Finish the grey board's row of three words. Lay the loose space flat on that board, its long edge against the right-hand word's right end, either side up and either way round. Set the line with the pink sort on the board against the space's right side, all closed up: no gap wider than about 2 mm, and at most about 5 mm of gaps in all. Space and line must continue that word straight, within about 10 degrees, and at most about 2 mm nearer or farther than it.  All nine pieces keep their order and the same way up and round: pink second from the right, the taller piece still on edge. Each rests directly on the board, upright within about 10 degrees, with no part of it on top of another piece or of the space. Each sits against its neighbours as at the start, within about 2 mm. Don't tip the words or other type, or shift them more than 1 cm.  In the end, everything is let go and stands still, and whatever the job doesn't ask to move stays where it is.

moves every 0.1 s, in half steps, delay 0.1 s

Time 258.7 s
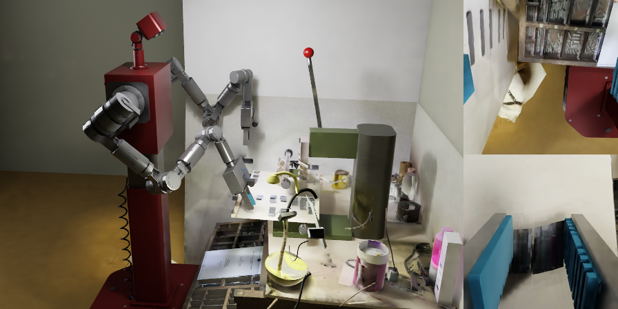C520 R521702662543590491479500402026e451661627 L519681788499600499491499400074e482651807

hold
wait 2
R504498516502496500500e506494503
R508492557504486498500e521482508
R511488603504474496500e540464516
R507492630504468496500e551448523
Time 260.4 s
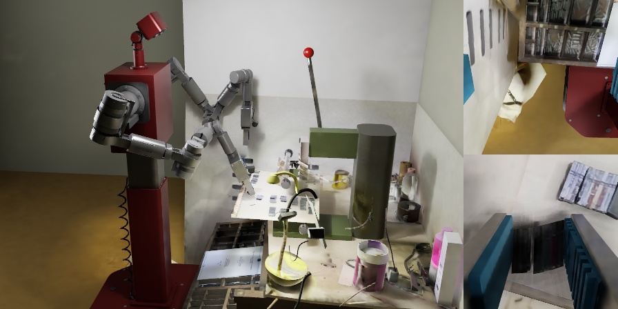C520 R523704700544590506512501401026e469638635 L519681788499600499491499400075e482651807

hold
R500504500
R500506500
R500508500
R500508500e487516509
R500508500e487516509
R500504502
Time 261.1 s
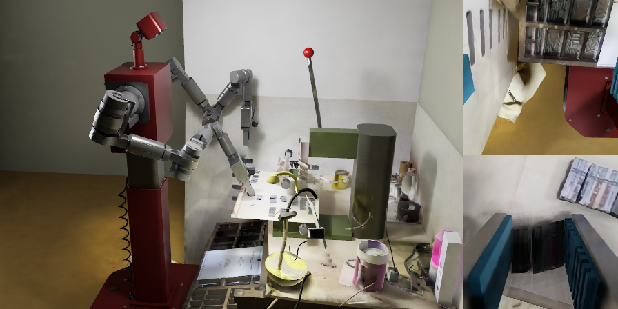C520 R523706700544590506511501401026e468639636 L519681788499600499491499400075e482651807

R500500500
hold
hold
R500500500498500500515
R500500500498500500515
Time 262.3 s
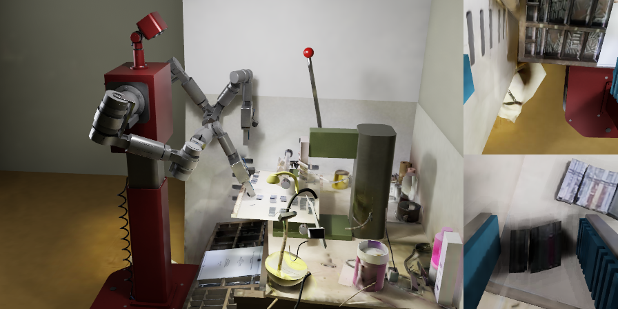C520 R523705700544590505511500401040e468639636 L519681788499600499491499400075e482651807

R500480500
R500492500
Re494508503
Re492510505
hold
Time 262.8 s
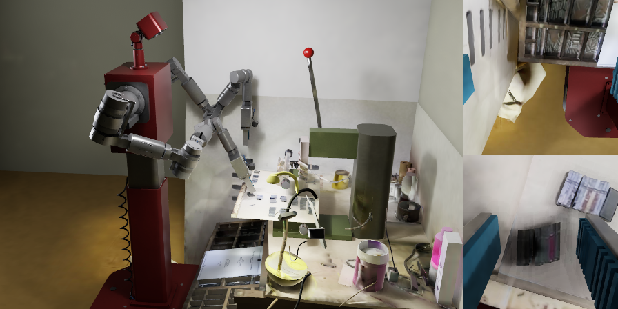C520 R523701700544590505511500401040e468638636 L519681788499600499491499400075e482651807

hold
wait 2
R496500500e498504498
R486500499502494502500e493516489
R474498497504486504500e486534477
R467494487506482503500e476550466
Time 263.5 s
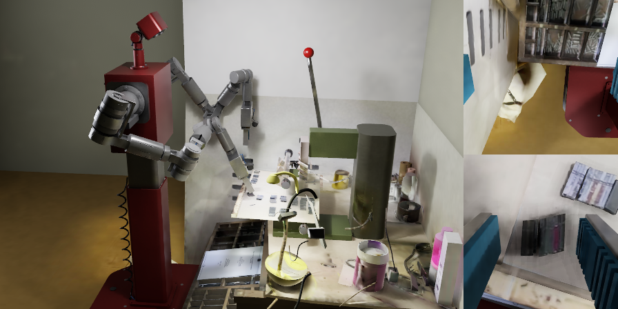C520 R520701701543590508515502401040e466642635 L519681788499600499491499400075e482651807

R465486475508484501500e468560459
R473478454508488497500e457566454
R481470430507492493500e447570449
R490468401507498491500e434570446
R493470372505506489500e426566445
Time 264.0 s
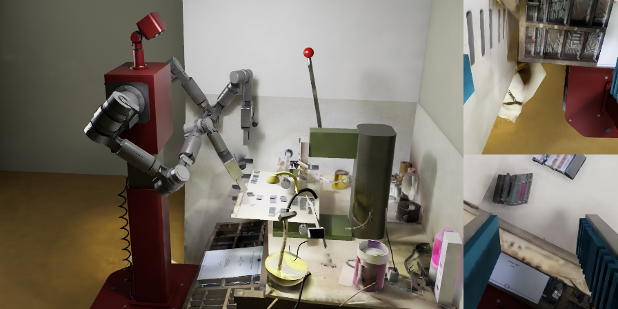C520 R513694686544587520528507404040e454659622 L519681788499600499491499400075e482651807

R493476350501514490500e422558448
R486482339497518490500e421548452
R478486341495520490500e425540457
R473490356493520495500e436528464
R475494388494516497500e453518475
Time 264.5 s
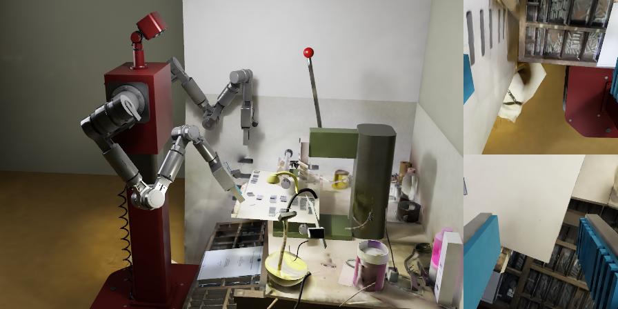C520 R509688646554583510515503401040e437671611 L519681788499600499491499400075e482651807

R483498433496510498500e470510485
R491502475e487504495
R497500494
hold
hold
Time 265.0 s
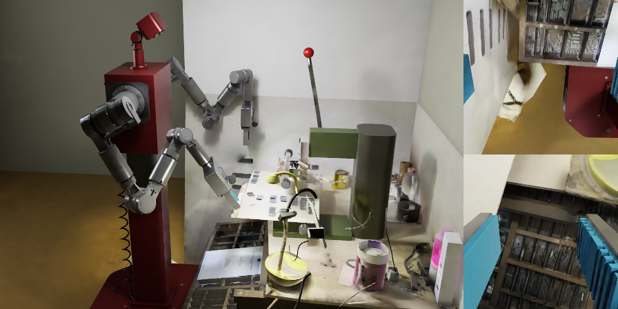C520 R507688638555583507510501401040e432673608 L519681788499600499491499400075e481652806

hold
L503506490500502498500e497504494
L514522460501506494500e494514481
L522542423501514486500e486526461
L529552390498520480500e478536446
L528550364495526474500e471538435
L524540345493530469500e467538429
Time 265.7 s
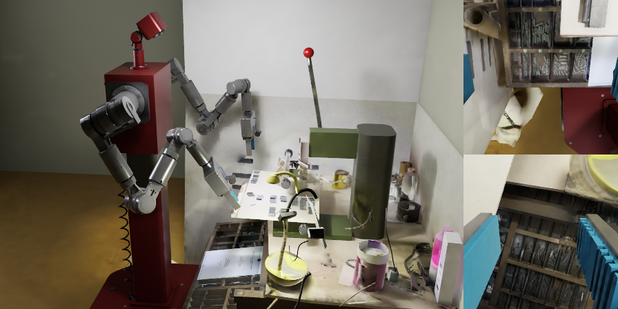C520 R507688638555583506510501401040e432673608 L524690770511599498480500402075e479657798

L516524340491530467500e463534429
L509504350489528467500e465526437
L502492377489522473500e471518451
L498492424492514485500e483510470
L499496470495506494500e493504489
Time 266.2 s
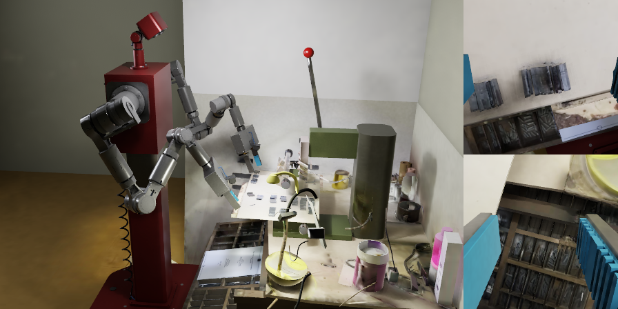C520 R507688638555583506510501401040e432673608 L528692732536592483456500410075e471664783

L500500496
hold
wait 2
L499502490500504500500e497500494
L500510464496512498500e491504487
L499518432491524495500e482508480
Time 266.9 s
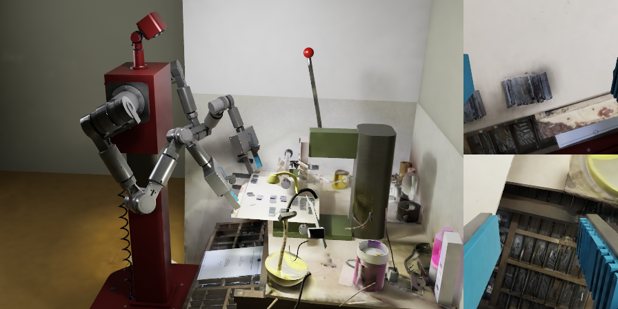C520 R507688638555583506510501401040e432673608 L528693728536591479452499412075e468665780

L496524404487534493500e475512472
L492526384485540491500e468512465
L489524372483542488500e464512459
L487520371480540484500e460510460
L483514377480536482500e460508462
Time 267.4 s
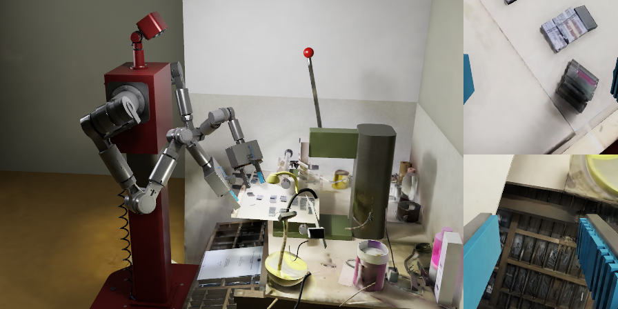C520 R507688638555583506510501401040e432673608 L526699698533582454423496436075e461668772

L483508389482532482500e464506463
L485504407484526484500e471502469
L487500431487518487500e477500476
L492498459493510493500e486500485
L496500484e495498492
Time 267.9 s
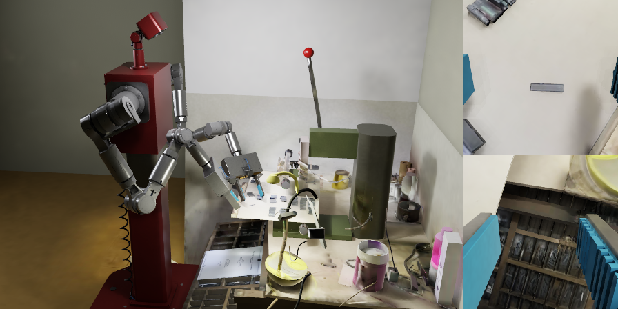C520 R507688638555583506510501401040e432673608 L522700676532571438411500454075e454669765

hold
hold
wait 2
L502508500e500502502
L504524498e498502504
L504526498e498502504
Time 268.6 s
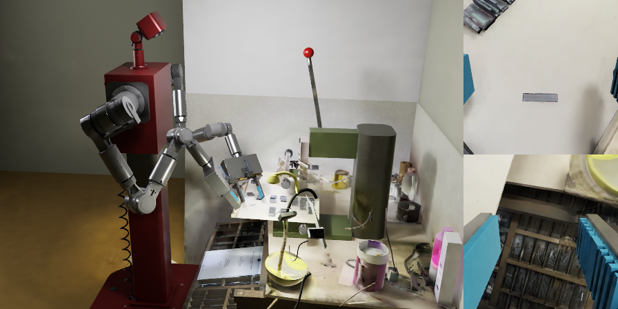C520 R507688638555583506510501401040e432673608 L523702675532571437411500454075e454669765

L502514498e500502502
hold
hold
hold
hold
L500502500500500500460
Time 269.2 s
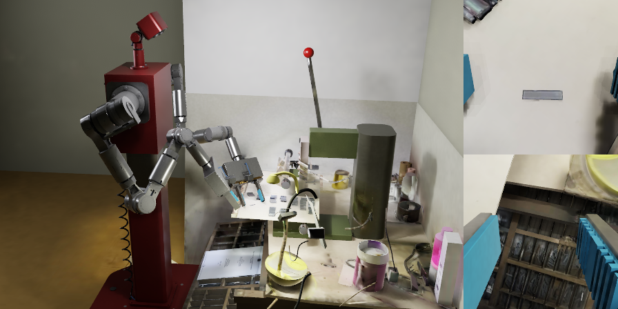C520 R507688638555583506510501401040e432673608 L523704675532571438411500454075e454669765

L500504500500502500460
L500504502500502500477e525500530
L500504502500500500490e530500537
L500504502500500498495
L500504500
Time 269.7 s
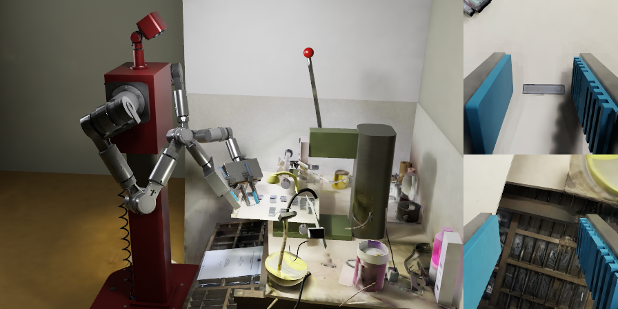C520 R507688638555583506510501401040e432673608 L523705676532571437411500455031e458669770

L498506500e522496522
L500504500e529494525
hold
hold
hold
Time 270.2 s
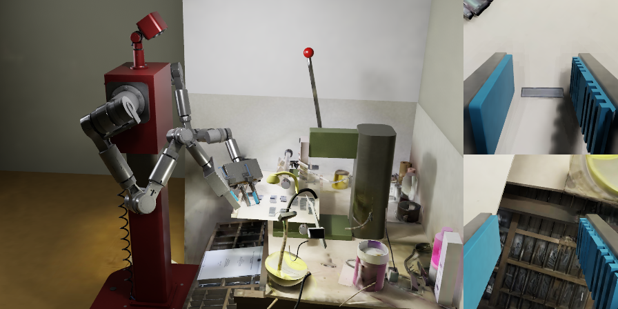C520 R507688638555583506510501401040e432673608 L523706675532570437411500454030e461668773

hold
L500500502500500500491
L500500500500500500491
L500502500
hold
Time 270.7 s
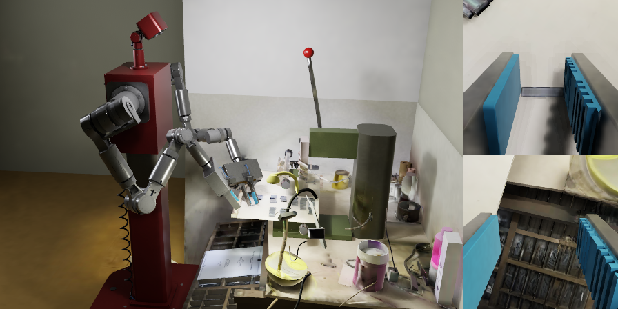C520 R507688638555583506510501401040e432673608 L523706675532570437411500455023e461668773

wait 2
L498488500
L498476500
L500470500
L502482500e517492506
L502494498e515494507
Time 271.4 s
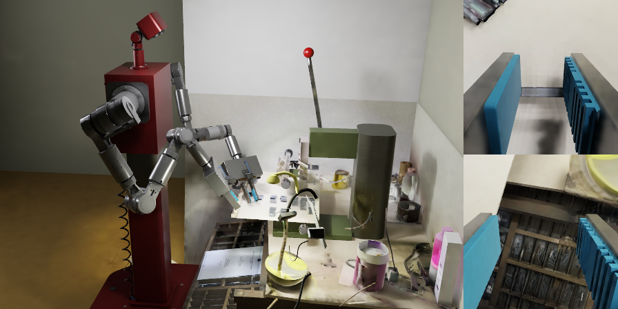C520 R507688638555583506510501401040e432673608 L523702676532571437411500454023e462668773

hold
hold
hold
L502500504500500502500e502500500
L506502518502504502500e502500502
L511502531506506501500e500500502
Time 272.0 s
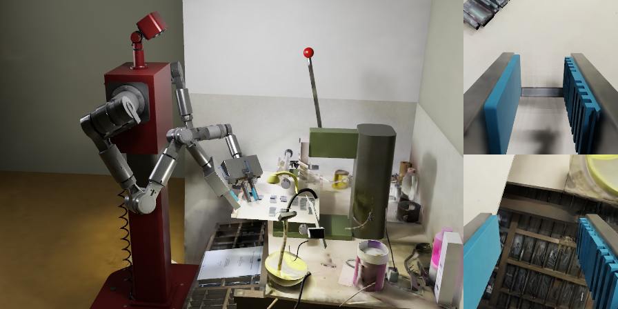C520 R507688638555583506510501401040e432673608 L523702676531571437410500455023e463667774

L514500543506508503500e500500502
L511498551505512506500e500500504
L508494556503516506500e500500504
L503490554500520504500e500500504
L497484551498522502500e498500504
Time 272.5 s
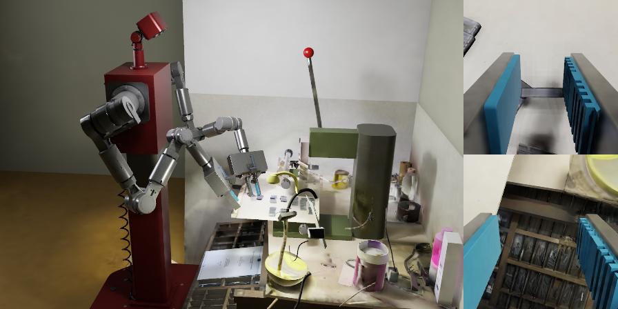C520 R507688638555583506510501401040e432673608 L525702689521575437406499467023e463667775

L493480547496522500500e498500502
L492478541494520499500e496500502
L491480533492518497500e496500502
L492484525494514497500e498500502
L495490515496508498500e500500500
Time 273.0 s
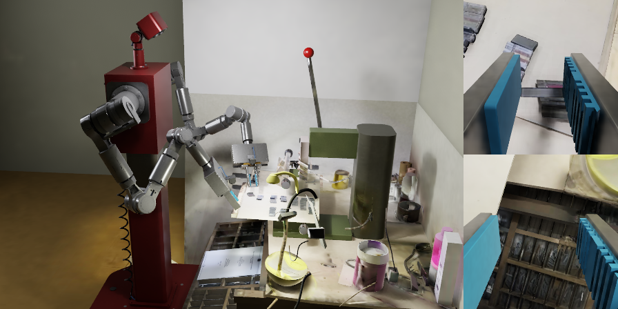C520 R507688638555583506510501401040e432673608 L523697701509572431401500487023e463667776

L498494504e500500500
hold
hold
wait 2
L499506506502504500500e504498504
L498520524504512502500e516494516
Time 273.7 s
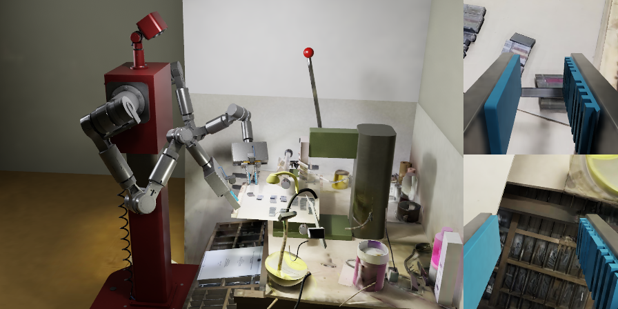C520 R507688638555583506510501401040e432673608 L523696701508571430401500490023e464667778

L499532548506522501500e528490533
L501532568506528501500e537484545
L502524580504530502500e541480550
L504512582498528502500e539476552
L507498574494524501500e535476549
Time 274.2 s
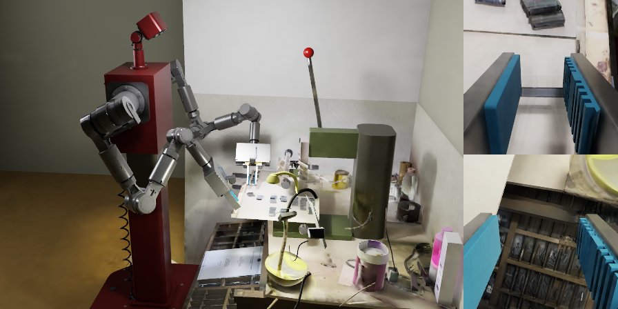C520 R507688638555583506510501401040e432673608 L523703719489573433401499515023e471663786

L510488557494516501500e528478537
L508490535494510501500e516486522
L503496514e507494509
hold
hold
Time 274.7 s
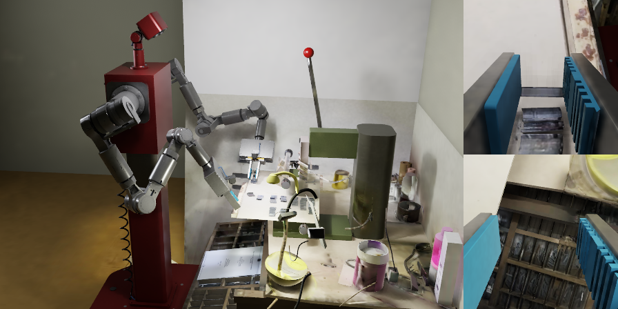C520 R507688638555583506510501401040e432673608 L524701727483570431403500524023e476660793

hold
hold
L500506500500498500500e494504501
L500518500500496500500e488510499
L498520500500496500500e488510499
L498512500e492506501
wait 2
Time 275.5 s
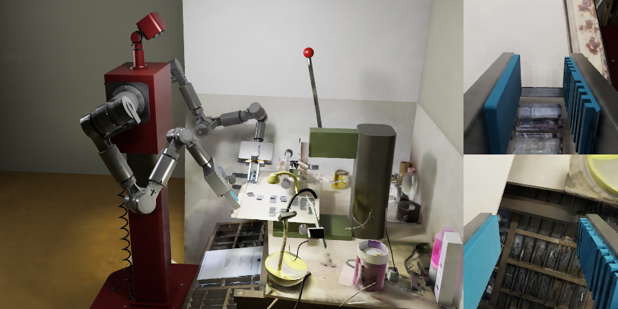C520 R507688638555583506510501401040e432673608 L524704727485570431402500522023e474661793

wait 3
L500504500
L500506500
L500504500
L500504500
L500504500
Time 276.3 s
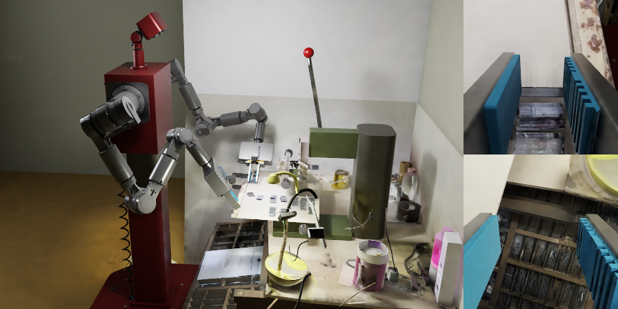C520 R507688638555583506510501401040e432673608 L524705727485570431402500522023e474661793

hold
hold
hold
hold
L500502500500498500507
L500500500500498500507
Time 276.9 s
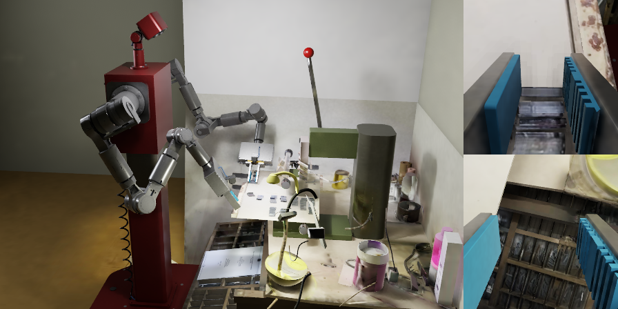C520 R507688638555583506510501401041e432673608 L524706727485571431402500521027e474661793

hold
hold
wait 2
L500496500
L500490500
L500494500
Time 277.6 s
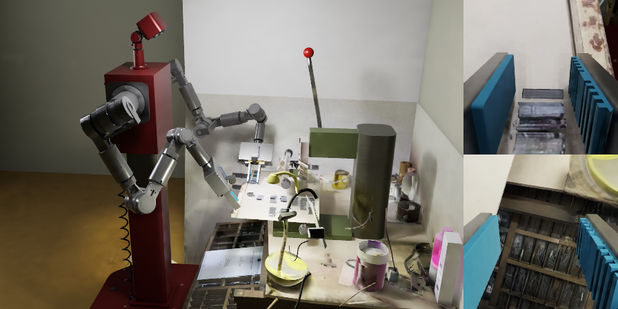C520 R507688638555583506510501401041e432673608 L524705727485571431402500521029e474661793

hold
hold
hold
L500486500500500500512
L500476500500500500512
L500484500
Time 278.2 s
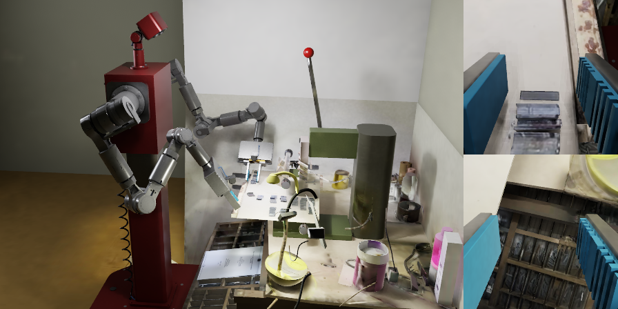C520 R507688638555583506510501401041e432673608 L524702727485571431402500521041e474661793

L500496500
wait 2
Le502498500
L500502498504498502500e502500498
L500502498509494505500e502500498
L498504498511492507500e500500498
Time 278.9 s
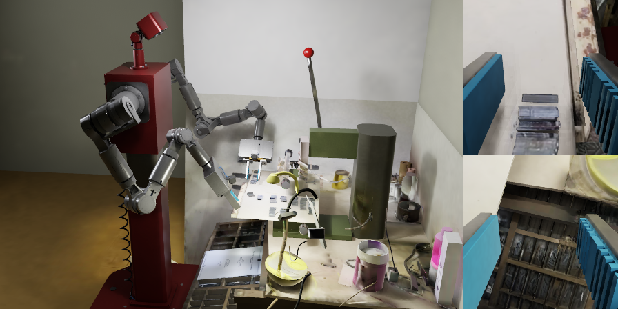C520 R507688638555583506510501401041e432673608 L524702727485572432402497518041e474661792

L498506498513488507500e500502496
L498506496515484507500e498502496
L499504494517482508500e500500496
L499504494517480508500e501500494
L499502494517478508500e499500494
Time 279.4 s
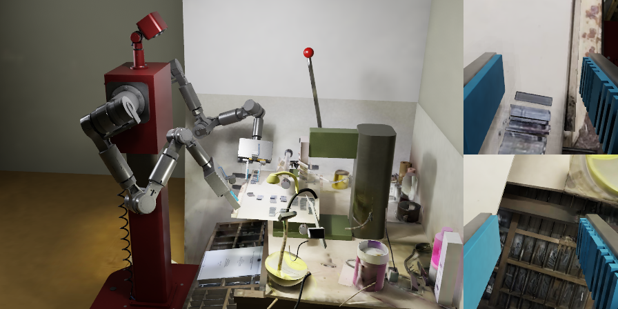C520 R507688638555583506510501401041e432673608 L524703726490580441401489502041e475661791

L499500492517474508500e501500494
L501498490517472506500e499500494
L501496488517472504500e501500494
L501492486514470503500e499500494
L500488484510470503500e499502492
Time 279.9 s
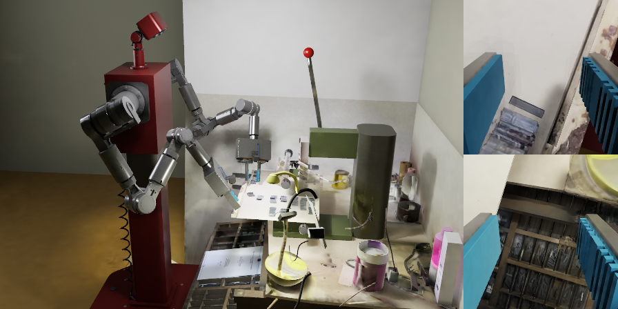C520 R507688638555583506510501401041e432673608 L524702723499587451405484474041e475661790

L500486482508470501500e499502492
L500484482506468499500e499502492
L500482480502470500500e499502494
L500482480500472500500e499500492
L498482480500474500500e499500492
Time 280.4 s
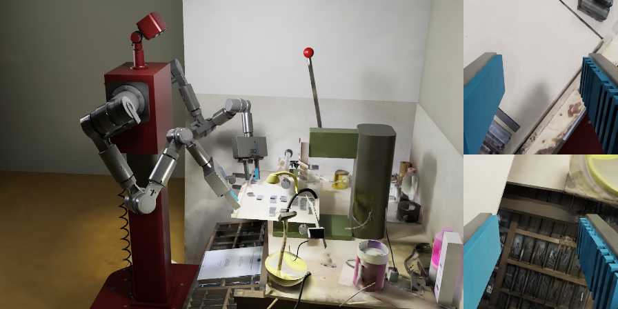C520 R507688638555583506510501401041e432673608 L524698719511589457416484447041e474662788

L498482482500476500500e501500494
L498482482498478500500e499500494
L496484484496480498500e498502496
L497486488496486498500e498502498
L497490492498490500500e500500496
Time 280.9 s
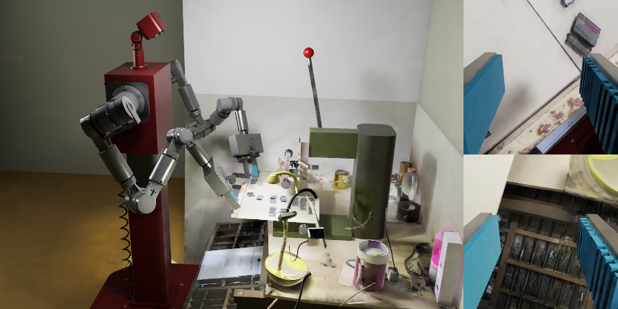C520 R507688638555583506510501401041e432673608 L523694714519588457427483433041e474662787

L499494494500492500500e502500496
L500498496e500500498
hold
hold
hold
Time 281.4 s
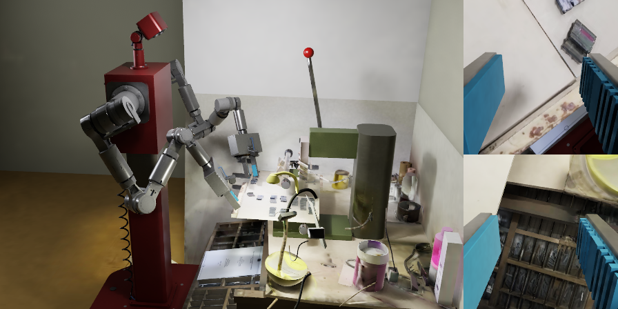C520 R507688638555583506510501401041e432673608 L523693714520588458430483431041e474662786

hold
L500500498500498502500e502498500
L497504490501494506500e505494493
L494510482501490510500e508490483
L493516475504484516500e513486475
L491518469506478519500e521478466
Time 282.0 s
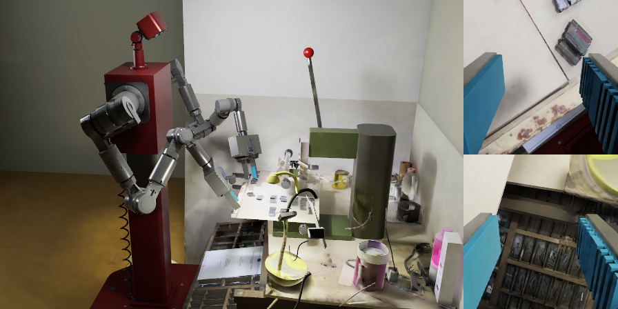C520 R507688638555583506510501401041e432673608 L522696711517590461438479425041e476660783

L490518465510474519500e522474462
L491520467512470519500e522470458
L489518469514466517500e522466456
L491516473516464515500e521462454
L494512477515462513500e519460452
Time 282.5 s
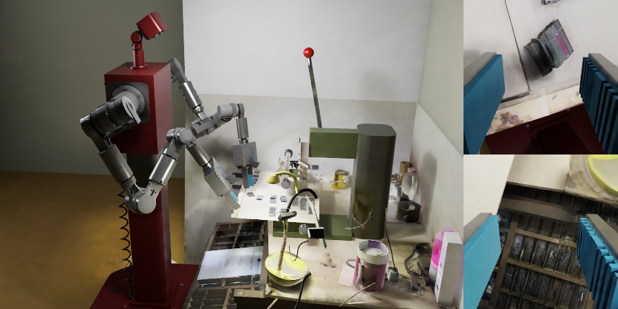C520 R507688638555583506510501401041e432673608 L519701703510596476467480408041e481652772

L498510484517460510500e517458454
L501508490519460506500e515456454
L503502494516462502500e512458459
L506498497514466501500e508462463
L508496501514468499500e507466467
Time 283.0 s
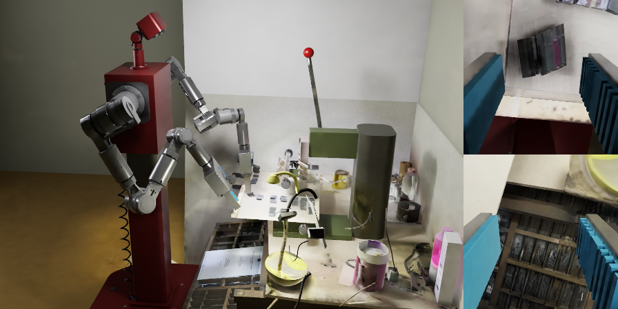C520 R507688638555583506510501401041e432673608 L519703701510599495504494400041e485642761

L508496503512474497500e503470474
L506496503508482495500e502480482
L504496502504488498500e501488490
Le501494494
hold
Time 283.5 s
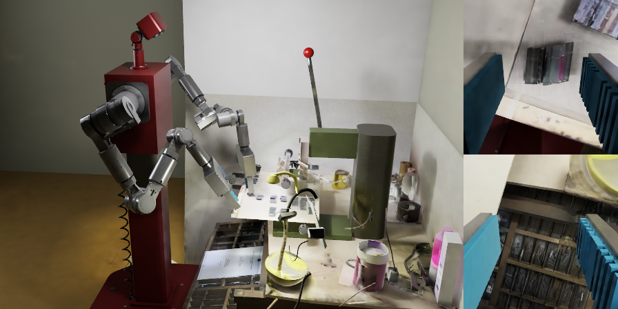C520 R507688638555583506510501401041e432673608 L521702701513599503518500402041e486637757

hold
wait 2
L502506500e498500498
L504520498e498502496
L504522498e498502496
L502510500e498500498
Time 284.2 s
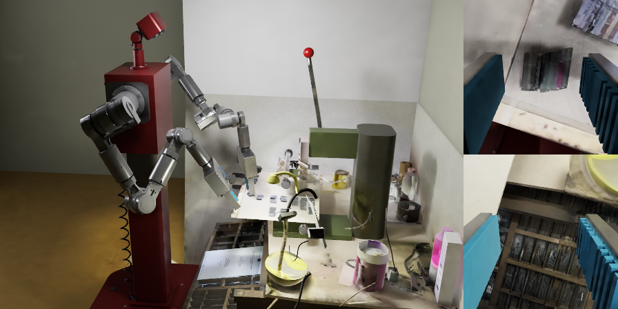C520 R507688638555583506510501401041e432673608 L521705701513599503520500402041e485637756

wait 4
L500502500
L500504498
L500504498500502500500
L500506500
L500506500
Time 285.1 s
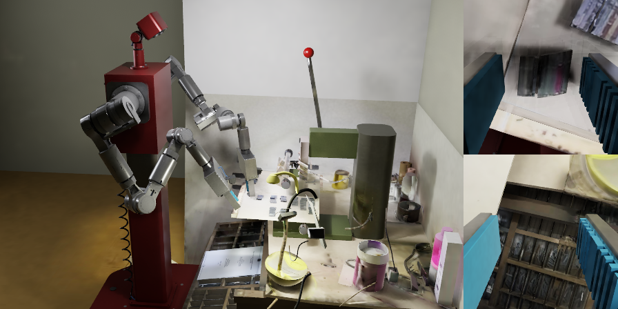C520 R507688638555583506510501401041e432673608 L521706700513599502518500402041e485637756

L500504500500502500500
hold
hold
hold
hold
L500502500500500500483
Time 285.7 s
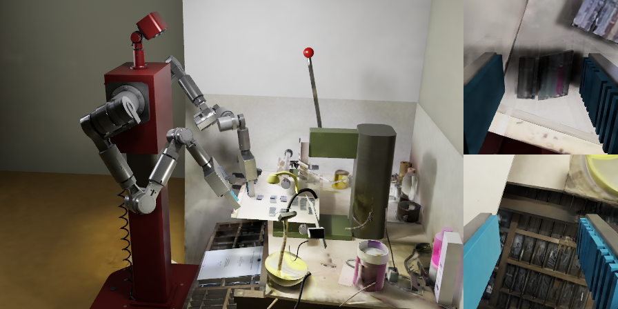C520 R507688638555583506510501401041e432673608 L521706701513599502518500402041e485638756

L500500500500500500483
L500500500500500500493
hold
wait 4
L500488500
L500476500
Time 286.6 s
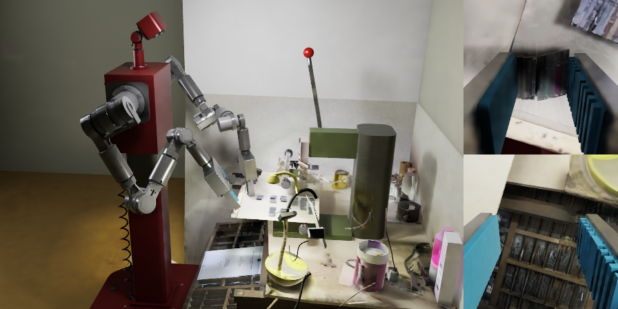C520 R507688638555583506510501401041e432673608 L521706700513599502517500402026e485637756

L500472500
L500484500
L500496498
hold
hold
